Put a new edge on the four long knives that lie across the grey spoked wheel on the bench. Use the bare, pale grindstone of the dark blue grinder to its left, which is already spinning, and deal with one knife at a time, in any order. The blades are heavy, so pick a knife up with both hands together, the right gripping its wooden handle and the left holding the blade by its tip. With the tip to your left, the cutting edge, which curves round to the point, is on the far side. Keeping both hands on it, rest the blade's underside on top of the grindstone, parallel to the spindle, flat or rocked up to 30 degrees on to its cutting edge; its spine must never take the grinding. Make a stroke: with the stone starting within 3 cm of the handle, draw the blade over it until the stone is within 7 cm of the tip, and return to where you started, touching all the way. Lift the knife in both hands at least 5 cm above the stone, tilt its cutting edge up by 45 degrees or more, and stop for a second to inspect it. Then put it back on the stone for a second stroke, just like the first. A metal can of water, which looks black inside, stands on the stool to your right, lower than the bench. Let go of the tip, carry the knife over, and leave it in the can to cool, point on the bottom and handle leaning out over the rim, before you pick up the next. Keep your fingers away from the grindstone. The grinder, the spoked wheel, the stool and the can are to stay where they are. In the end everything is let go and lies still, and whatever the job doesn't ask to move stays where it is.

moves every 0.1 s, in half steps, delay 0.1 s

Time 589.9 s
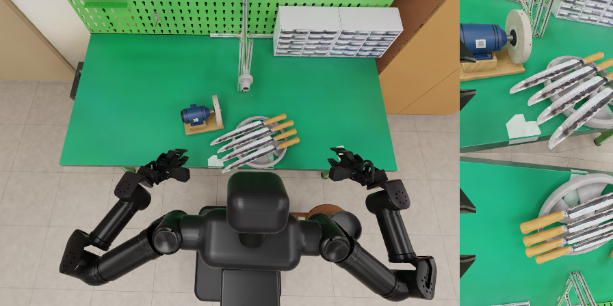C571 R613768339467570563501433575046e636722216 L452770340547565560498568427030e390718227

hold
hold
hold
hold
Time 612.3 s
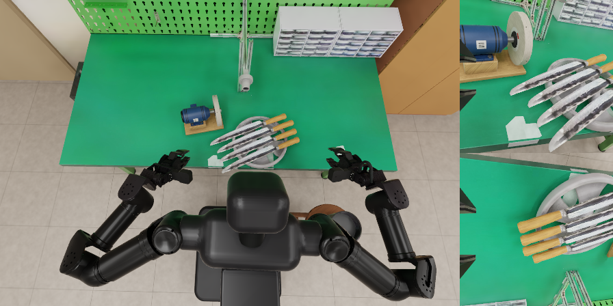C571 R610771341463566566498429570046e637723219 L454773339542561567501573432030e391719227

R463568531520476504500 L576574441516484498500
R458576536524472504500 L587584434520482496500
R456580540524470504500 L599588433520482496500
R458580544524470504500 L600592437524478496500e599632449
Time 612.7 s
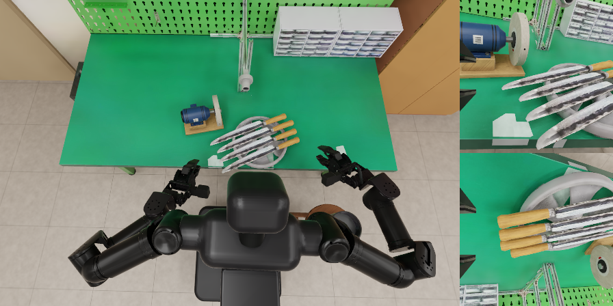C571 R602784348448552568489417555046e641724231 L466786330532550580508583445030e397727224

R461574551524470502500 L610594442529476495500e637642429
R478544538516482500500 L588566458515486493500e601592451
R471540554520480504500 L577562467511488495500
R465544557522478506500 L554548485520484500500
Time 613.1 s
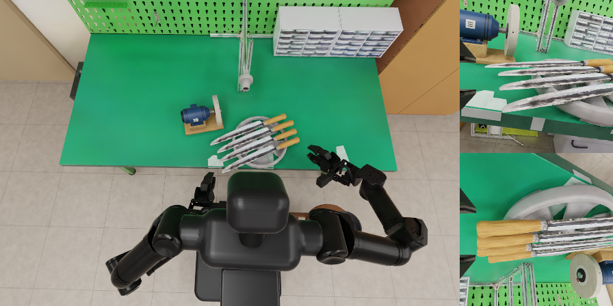C571 R596797354436543564481411541046e640730248 L480799323522535591515591462030e415746216

R464542563522482506500 L565566472514484497500
R477516552518490506500 L542540486512490499500
R485510535510494505500 L529528491506494501500
R492504517 L512510499
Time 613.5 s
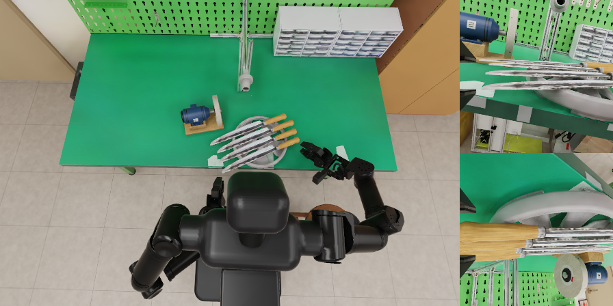C571 R591804362429534561481406530046e633742259 L489808318514527595518594470030e428753213

R495500508 L506504501
hold
hold
hold
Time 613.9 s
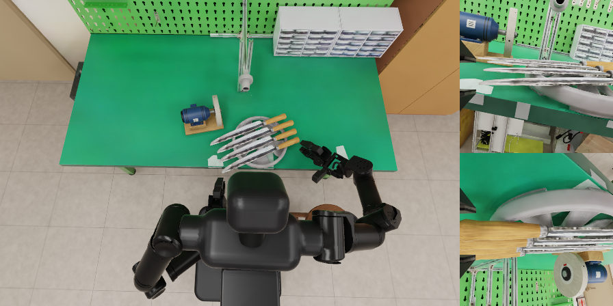C571 R590804363428534561481406529046e632743261 L490809318514527595518594471030e430754213

hold
hold
hold
hold
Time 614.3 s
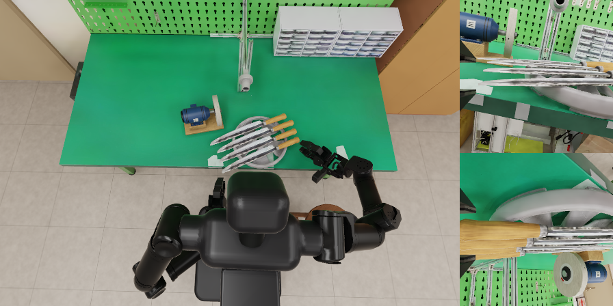C571 R590804363428533561481406529046e632743261 L490809318514527595518594471030e430754213

hold
hold
hold
hold
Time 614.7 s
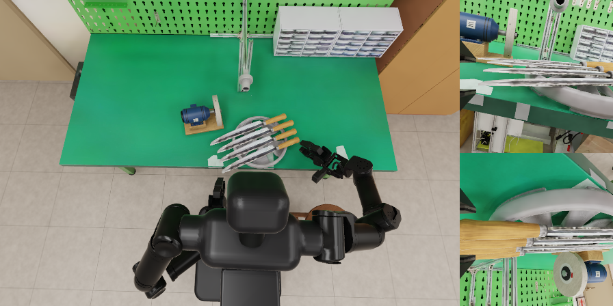C571 R590804363428533561481406529046e632743261 L490809318514527595518594471030e430754213

hold
hold
hold
hold
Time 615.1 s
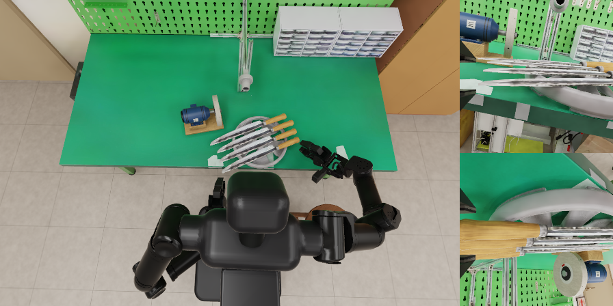C571 R590804363428533561481406529046e632743261 L490809318514527595518594471030e430754213

hold
hold
hold
hold
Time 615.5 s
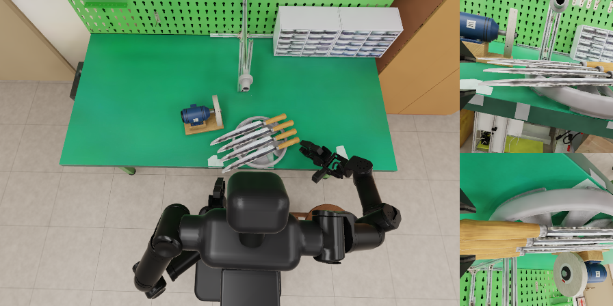C571 R590804363428533561481406529046e632743261 L490809318514527595518594471030e430754213

hold
hold
hold
hold
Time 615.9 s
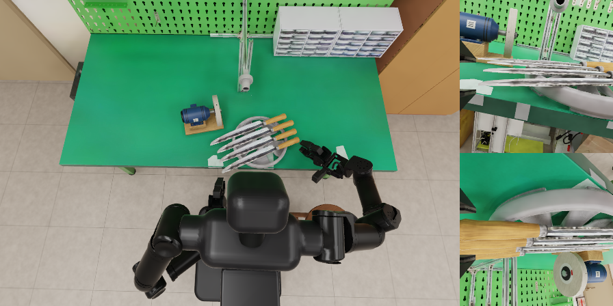C571 R590804363428533561481406529046e632743261 L490809318514527595518594471030e430754213

hold
hold
hold
hold
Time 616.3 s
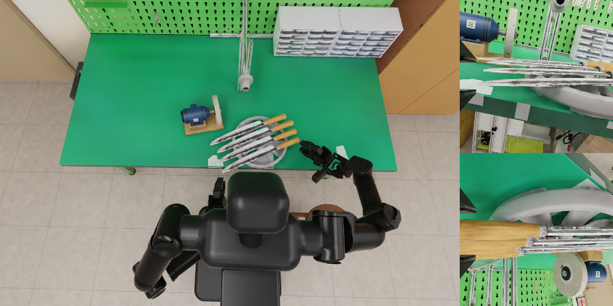C571 R590804363428533561481406529046e632743261 L490809318514527595518594471030e430754213

hold
hold
hold
hold
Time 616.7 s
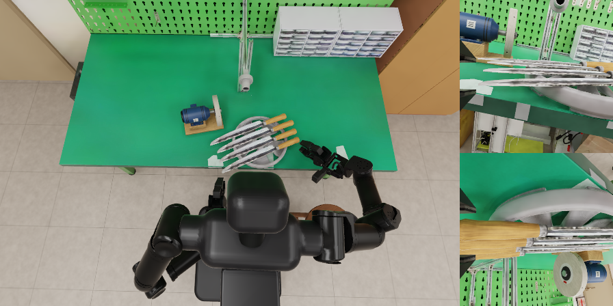C571 R590804363428533561481406529046e631743261 L490809318514527595518594471030e431754213

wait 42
R496502504 L501502506
R489506509 L503506514
R476514518 L505514529
R467520527 L506520541
R461520532 L507520551
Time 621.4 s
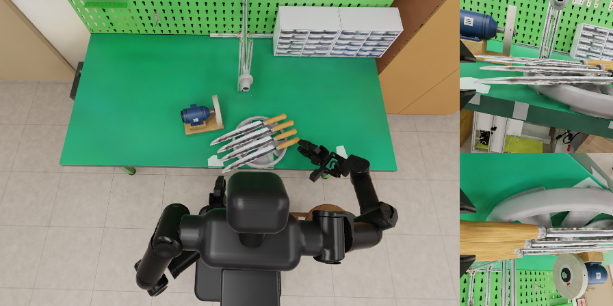C571 R586807366428534561481406529046e629745264 L491811323514527595518594470030e432757216

R461518534 L507518555
R467514531 L506514547
R473510526 L504510541
R482506518 L504506526
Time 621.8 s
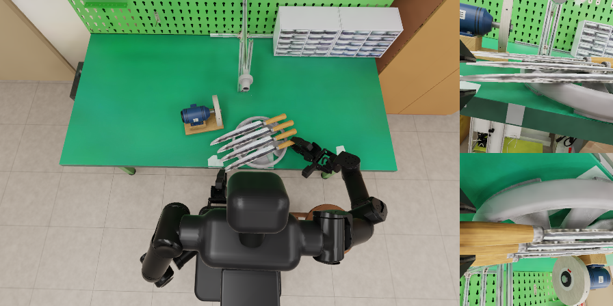C571 R579810371428533561481406529046e624748269 L493815332514527595518594471030e435761221

R489504513 L502502518
R495504506500500500460 L501502508500500500470
R500502502500500500460 L500502502500500500470
R500500500500500500464 L500502500498500500481
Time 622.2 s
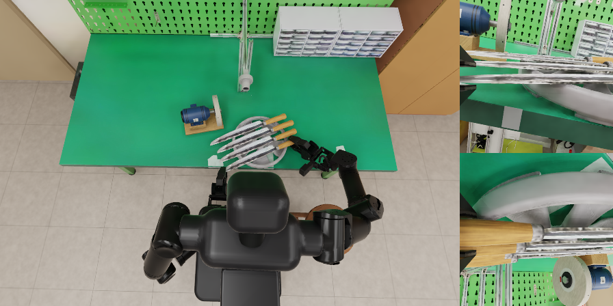C571 R578811373428533561481406529031e623749270 L493815334514527595518594471006e436762223

R500500502500500500470 L500498500500500500494
R500498502500500500470 L500498502500500498494
R500498502500500500470 L500498500500500498494
hold
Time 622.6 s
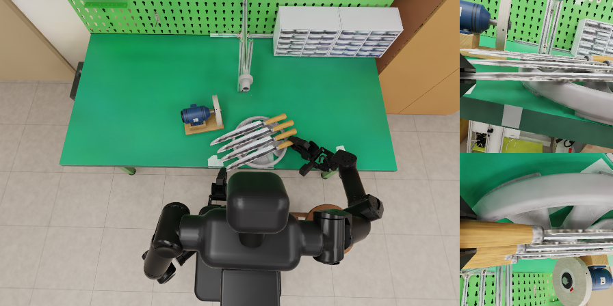C571 R578811373428533561481406529031e623749271 L493815334514527595519594470006e436762223

hold
hold
hold
R500488500 L500490500502500502494
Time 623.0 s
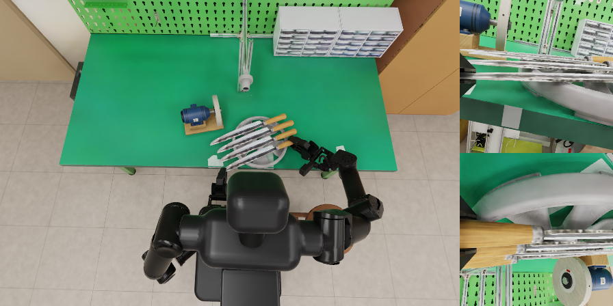C571 R578811373428534561481406529031e623749270 L493815334514527595519594470006e436762223

R502480500 L500480500504500502494
R500448500 L498450502510500503494
R498424500 L496426502514500505495
R467414509500504500490 L462410521513502507495
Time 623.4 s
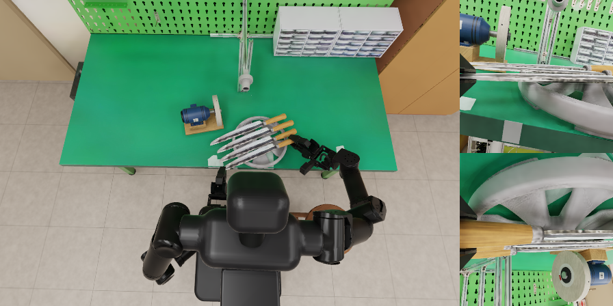C571 R577802373428534561481406530031e625748267 L492805335513521597516596477005e432760223

R436418516498508502490 L426410537509506507496
R410428520496508504490 L394416554507508509496
R403438523496510504490 L388424560505510507497
R397446526495510506490 L382430563501510506497
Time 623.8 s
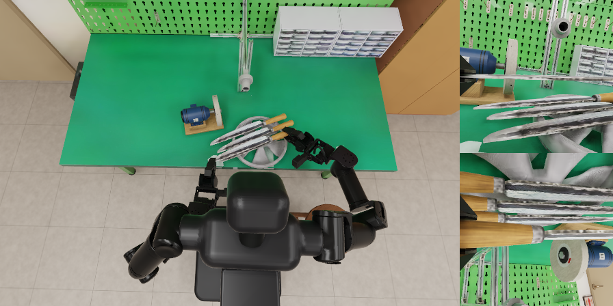C571 R562788378432536564483408535031e624750263 L475790344518518597512597480003e416752226

R397448526495510506490 L381432565499510506497
R395450532495510506490 L379436569497510508498
R392450534498510504490 L379438573497510508498
R392454542498510504490 L378444577497510508498
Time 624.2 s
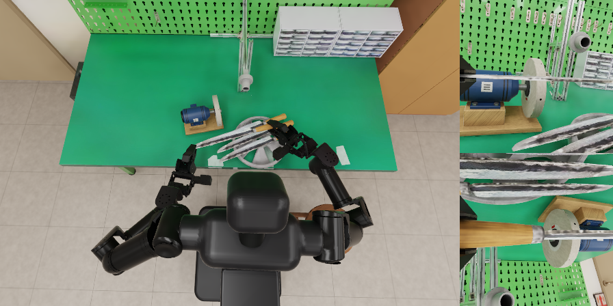C571 R542780384437538568488409540031e613757267 L453778357526522594508597475003e397737235

R393458546498508504490 L380450581497508508498
R396466561498508504490 L383460591497506506498
R397472573498506504490 L386466600499506506498
R411486590 L403486609
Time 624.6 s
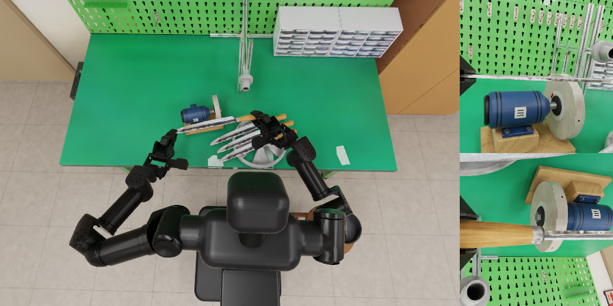C571 R522775395441540570492411544031e598761279 L431771374532525591505596472003e389725245

R428496606 L421500617
R454502588 L447508591
R470498563 L463500569
R484498539 L478500542
